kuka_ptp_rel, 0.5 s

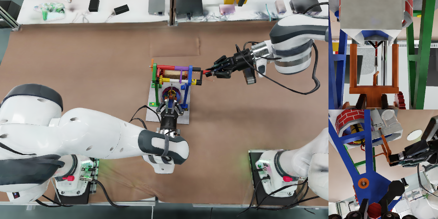R joints 59 -15 -33 -144 73 130 80, 377 -152 302, -8 88 -47, -94 9 33, 18. L joints -67 25 -17 -130 101 95 26, 309 14 184, 99 -9 -12, 9 100 -1, 20. Camera -10 28 930, 33 2 -94, 0 -100 -3

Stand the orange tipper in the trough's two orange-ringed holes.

R: GRIP(0.0)
L: PTP_REL {A1 -0.06, A2 0.51, A3 0.00, A4 0.12, A5 0.08, A6 -0.19, A7 -0.34}
L: GRIP(0.4)
